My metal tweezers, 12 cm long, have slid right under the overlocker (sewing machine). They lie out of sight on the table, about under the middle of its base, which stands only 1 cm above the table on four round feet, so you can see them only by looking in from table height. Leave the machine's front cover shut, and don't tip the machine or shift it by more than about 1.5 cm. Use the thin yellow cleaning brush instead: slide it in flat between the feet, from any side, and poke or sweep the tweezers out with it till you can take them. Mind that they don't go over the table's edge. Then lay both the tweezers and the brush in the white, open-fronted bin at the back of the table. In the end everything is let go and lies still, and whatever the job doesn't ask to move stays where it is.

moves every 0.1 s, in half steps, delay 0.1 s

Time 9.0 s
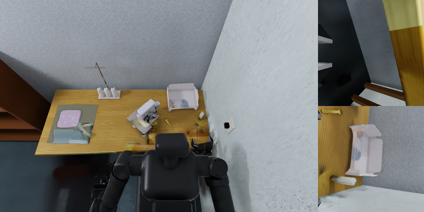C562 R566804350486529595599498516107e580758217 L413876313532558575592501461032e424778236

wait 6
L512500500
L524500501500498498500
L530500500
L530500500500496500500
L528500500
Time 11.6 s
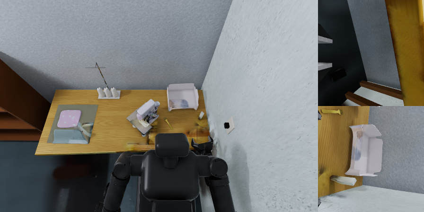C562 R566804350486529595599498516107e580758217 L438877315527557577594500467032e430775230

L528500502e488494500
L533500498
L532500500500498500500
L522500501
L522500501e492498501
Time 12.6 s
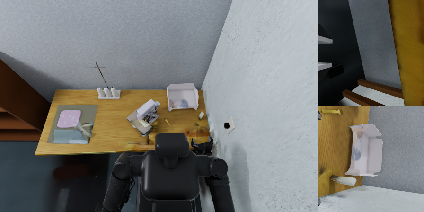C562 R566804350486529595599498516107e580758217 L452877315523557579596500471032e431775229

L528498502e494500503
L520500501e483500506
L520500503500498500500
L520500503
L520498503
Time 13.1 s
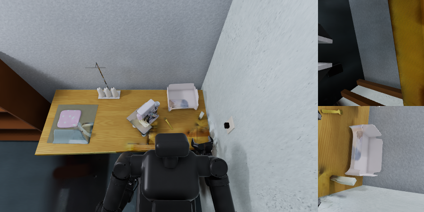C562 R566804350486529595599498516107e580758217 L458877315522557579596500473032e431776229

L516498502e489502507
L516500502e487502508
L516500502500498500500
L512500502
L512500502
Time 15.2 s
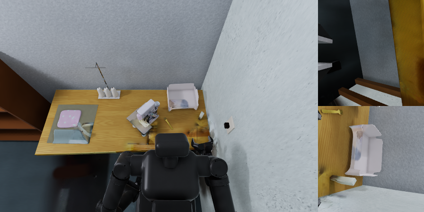C562 R566804350486529595599498516107e580758217 L468876316519558579597500476032e430776231

L500386516496502501500
L502386514
L502386514496500499500e476432469
L502388514e482434471
L503392521496500501500
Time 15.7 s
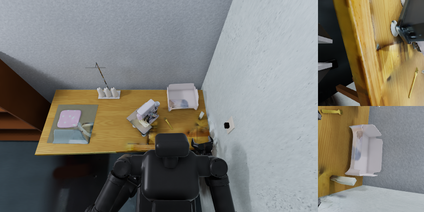C562 R566804350486529595599498516107e580758217 L469849320519561577597500475032e422762224

L507398523
L513434526498502500500
L515472524
L515488526
L517488526500498500500e520526503
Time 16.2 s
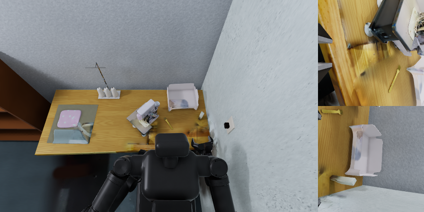C562 R566804350486529595599498516107e580758217 L471833326520564575597500474032e419756222

L517488524e522526503
L517486526
L510490517500500500500
L512494518
L515498522498500500500
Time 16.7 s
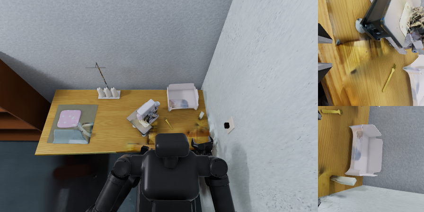C562 R566804350486529595599498516107e580758217 L475831331519564574597501475032e423762223

L519498527
L518496529
L519498527500498500500
L519498527
L519496527
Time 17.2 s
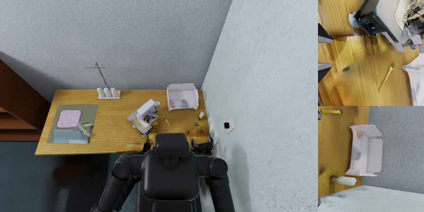C562 R566804350486529595599498516107e580758217 L479832337518565573597500476032e427770227

L513498522498500500500
L513498522
L517496526
L519496527
L519500527
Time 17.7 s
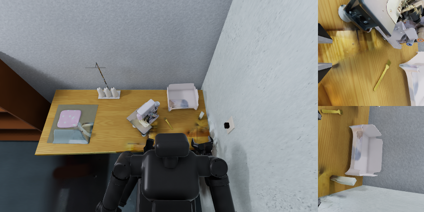C562 R566804350486529595599498516107e580758217 L483831342518566573597500476032e432778232

L517500526498498500500
L517500526
L519498527e503532537
L516500520e496526534
L513500522500496502500
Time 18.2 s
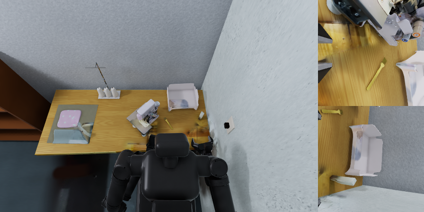C562 R566804350486529595599498516107e580758217 L487831348517567572597500477032e436785238

L515502522500492500500
L519500527500492498500e520524529
L515502526500492500500e516524532
L516500528500492500500
L519500525500492500500
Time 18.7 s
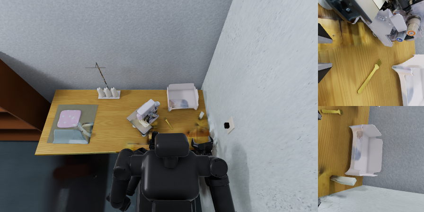C562 R566804350486529595599498516107e580758217 L491831354512567573599500484032e440791245

L519500525500492500500
L514502520500494500500e506516531
L514500520500492500500e500518534
L513500526500492500500
L521500527500492498500
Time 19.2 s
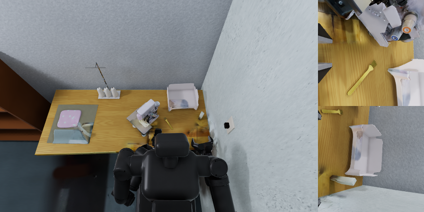C562 R566804350486529595599498516107e580758217 L494831360506567574600500491032e446795251

L519502525500492500500
L519502525500492500500e507516537
L517500524500490500500e501516542
L515500528502492502500
L514500516
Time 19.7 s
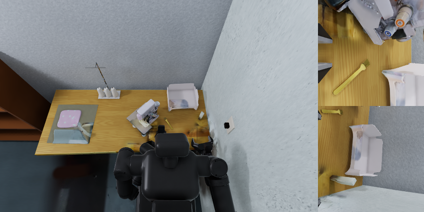C562 R566804350486529595599498516107e580758217 L498832366500567574600500500032e450799259

L514500514502494500500
L518502516502490500500e500508530
L526502517502490498500e497510540
L521500521504492501500
L524502519504490501500
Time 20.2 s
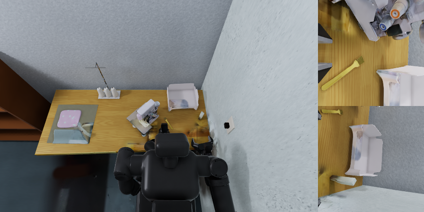C562 R566804350486529595599498516107e580758217 L503832371494566575600500507032e453801266

L522502519504490501500
L525502513506490501500e499506536
L525502509508490503500e491508539
L527504508508494503500
L526502505506494501500
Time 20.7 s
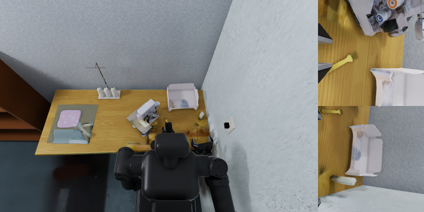C562 R566804350486529595599498516107e580758217 L508832374486561578599501517032e456802272

L522502505506492501500e504504529
L519502507506492503500e495504536
L517502506506496503500
L516502504504496501494
L514502502504496501494
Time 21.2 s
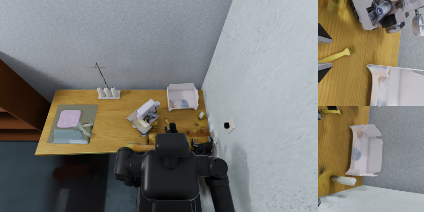C562 R566804350486529595599498516107e580758217 L513832376481557580597501523031e458802278

L514500502504496501500e499502524
L512502500504496502500e494502528
L510500503504498502500
L510502501502498500500
L510500501504496501500
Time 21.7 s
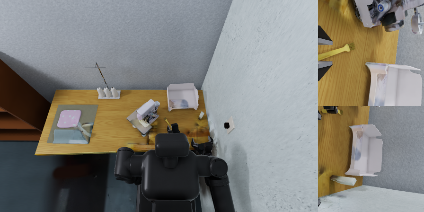C562 R566804350486529595599498516107e580758217 L516832376478555581596500526027e459802281

L510502501
L510502499502496500500e504500519
L508502501504494501500e503500521
L510502503
L510502501502498502500
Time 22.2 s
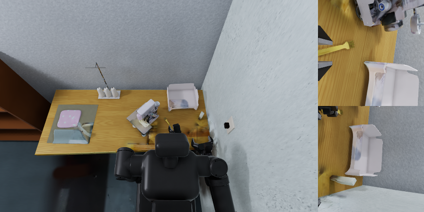C562 R566804350486529595599498516107e580758217 L518832376475552581595500530027e461802284

L510500501504496502500
L510500501
L508500501502498500500
hold
hold
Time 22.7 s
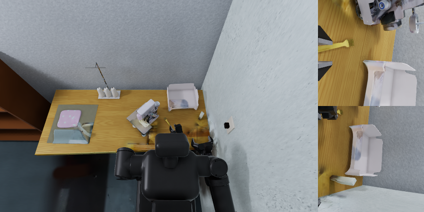C562 R566804350486529595599498516107e580758217 L520832377472550582595500532027e462802287

hold
hold
L498506500
L498510500
L498512502
L496510501500498500500
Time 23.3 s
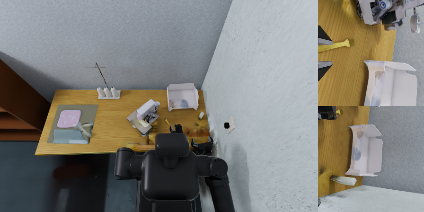C562 R566804350486529595599498516107e580758217 L520833377472550582595500533027e462802288

L496506499
L498506502
L498508502500498500500
L498510502
L498510500
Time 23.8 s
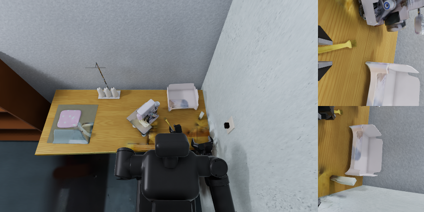C562 R566804350486529595599498516107e580758217 L519835377470550581594500534027e462802288

L498506500500498500500
L498506500
L498508502
L498510502500498500500
L498508502
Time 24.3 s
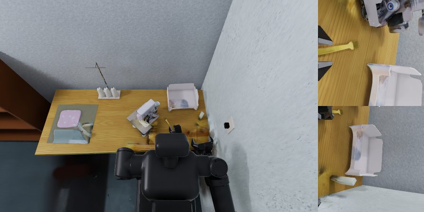C562 R566804350486529595599498516107e580758217 L519837377469550581594500535027e462802289

L500504502
L500506500
L500506500
L502508500
L502506500
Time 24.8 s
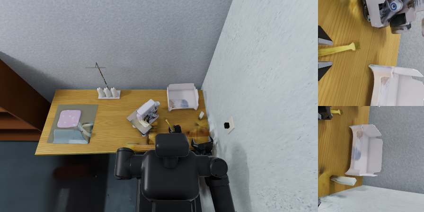C562 R566804350486529595599498516107e580758217 L518839377469550581593500536027e462802289

L502506500
L500506500
L500506500
L500508500
L500500500
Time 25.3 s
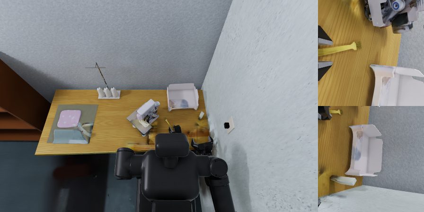C562 R566804350486529595599498516107e580758217 L518840377469550581593500536027e462802290

hold
hold
hold
L496500499500498500494
L492500497500496500494
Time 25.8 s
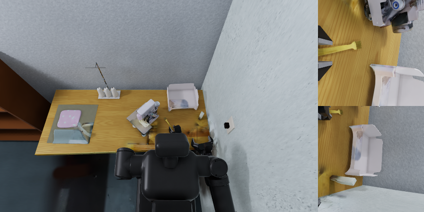C562 R566804350486529595599498516107e580758217 L518840377469550581593500536026e462802290

L490500497
L490500497
L488500496502496500500
L488500496
L491502495
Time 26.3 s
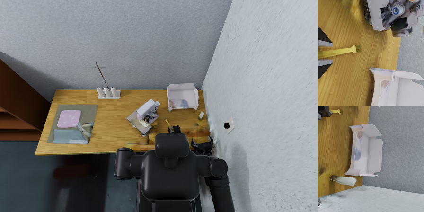C562 R566804350486529595599498516107e580758217 L517839376467550580592500538022e462802289

L488500496500496500500
L492500497500498500478e504500486
L496500499500498500478e506500489
L500502500498498498489
L500502500500500500489
